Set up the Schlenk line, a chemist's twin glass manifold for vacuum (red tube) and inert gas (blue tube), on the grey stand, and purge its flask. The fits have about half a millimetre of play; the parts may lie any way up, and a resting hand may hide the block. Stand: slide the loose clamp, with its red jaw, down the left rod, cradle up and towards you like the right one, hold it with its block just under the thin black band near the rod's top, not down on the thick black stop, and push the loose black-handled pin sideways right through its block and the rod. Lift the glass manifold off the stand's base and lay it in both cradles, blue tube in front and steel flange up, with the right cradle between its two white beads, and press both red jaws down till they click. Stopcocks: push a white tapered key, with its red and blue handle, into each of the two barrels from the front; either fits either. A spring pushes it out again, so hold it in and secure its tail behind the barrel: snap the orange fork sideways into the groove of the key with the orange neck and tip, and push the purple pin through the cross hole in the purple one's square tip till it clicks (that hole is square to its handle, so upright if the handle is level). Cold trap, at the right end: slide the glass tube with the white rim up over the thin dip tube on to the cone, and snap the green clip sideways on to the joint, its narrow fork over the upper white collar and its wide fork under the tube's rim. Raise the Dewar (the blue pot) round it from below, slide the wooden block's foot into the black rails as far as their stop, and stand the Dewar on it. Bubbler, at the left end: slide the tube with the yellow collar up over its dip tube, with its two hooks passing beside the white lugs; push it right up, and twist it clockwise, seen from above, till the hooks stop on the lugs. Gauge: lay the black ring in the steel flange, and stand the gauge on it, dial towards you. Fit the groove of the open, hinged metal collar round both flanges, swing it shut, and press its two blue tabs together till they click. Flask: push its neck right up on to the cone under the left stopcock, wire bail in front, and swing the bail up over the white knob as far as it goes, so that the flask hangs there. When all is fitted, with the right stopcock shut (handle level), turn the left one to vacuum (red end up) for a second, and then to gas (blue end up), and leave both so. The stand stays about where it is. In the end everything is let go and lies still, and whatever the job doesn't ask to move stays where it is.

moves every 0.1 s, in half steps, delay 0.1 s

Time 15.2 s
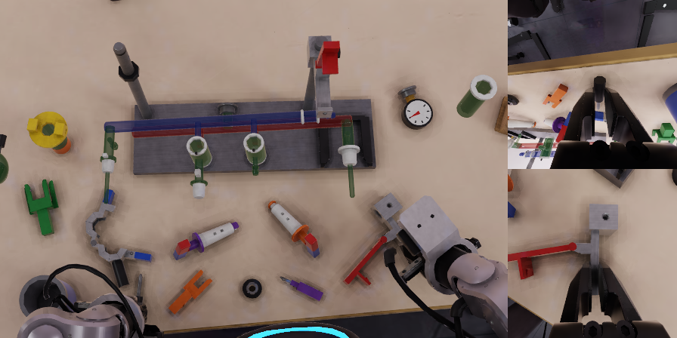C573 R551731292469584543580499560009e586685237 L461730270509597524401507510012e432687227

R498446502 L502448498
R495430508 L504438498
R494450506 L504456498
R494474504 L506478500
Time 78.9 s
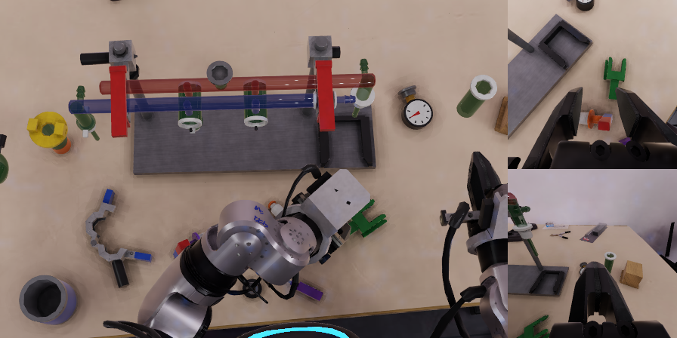C573 R565691312492516598600500508000e571704228 L521715300543576550569508428042e473697264

L388454495530470482500
L386454497529470484500e398512446
L390458499529470484500e405504438
L394460502529470486500
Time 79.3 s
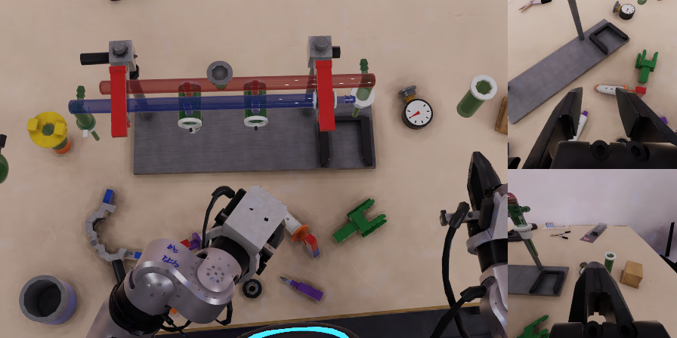C573 R565691312492516598600500508000e571704228 L498709299537562569583513445042e458702253

L396460502530468482500
L379458508531464486500
L367458509533462489500e435484386
L363456511533460491500e437470381
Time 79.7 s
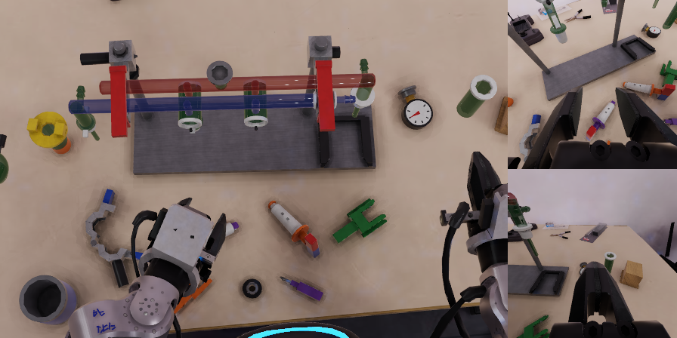C573 R565691312492516598600500508000e571704228 L482704298529549582592510462042e448703240

L375452510535464489500
L387450511535468487500
L377454508533466489500
L367458507531462488500
